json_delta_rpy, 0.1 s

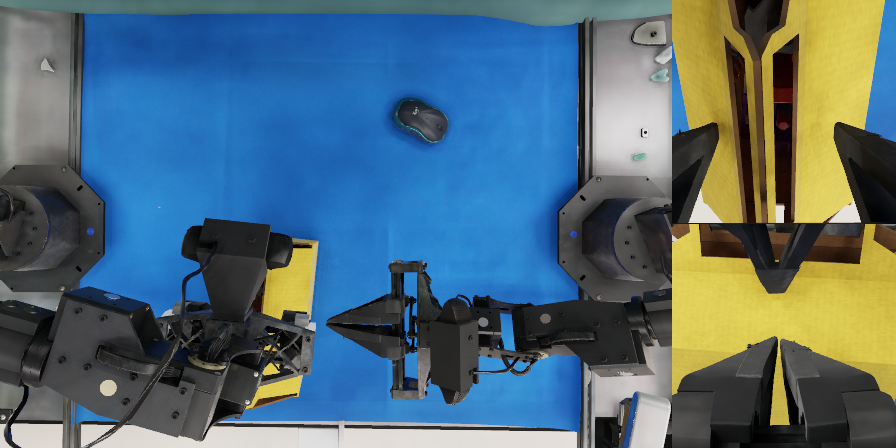R -106 -14 214, -3 96 -26, 100 3 0, 0. L -108 92 225, 1 2 -100, -8 -100 -2, 64. Camera 3 -3 722, 2 0 -100, 2 -100 0

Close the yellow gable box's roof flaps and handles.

{"left": {"position": {"x": -0.1, "y": 0.2, "z": -3.9}, "rotation": {"roll": 0.1, "pitch": 0.1, "yaw": 0.0}, "grip": 0.86}}
